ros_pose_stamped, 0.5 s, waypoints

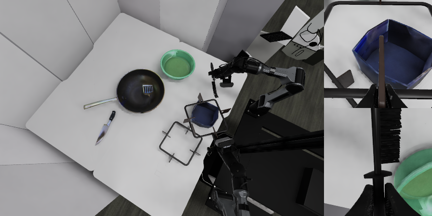R 347 -279 219, 30 -11 -95, 77 61 17, 11. L 188 50 212, 58 -57 -57, -71 -70 -2, 4. Camera 375 299 1095, 16 -26 -95, -86 -51 0
right_pose: {position: {x: 0.3466, y: -0.2785, z: 0.2191}, orientation: {x: 0.439, y: 0.884, z: 0.018, w: 0.160}}
right_gripper: {position: 0.0105}
left_pose: {position: {x: 0.1884, y: 0.0505, z: 0.2120}, orientation: {x: 0.817, y: -0.346, z: 0.429, w: 0.170}}
left_gripper: {position: 0.0040}

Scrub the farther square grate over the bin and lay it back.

right_pose: {position: {x: 0.3430, y: -0.2385, z: 0.1939}, orientation: {x: 0.429, y: 0.889, z: 0.055, w: 0.150}}
right_gripper: {position: 0.0000}
left_pose: {position: {x: 0.1771, y: 0.0371, z: 0.2072}, orientation: {x: 0.806, y: -0.367, z: 0.422, w: 0.194}}
left_gripper: {position: 0.0002}
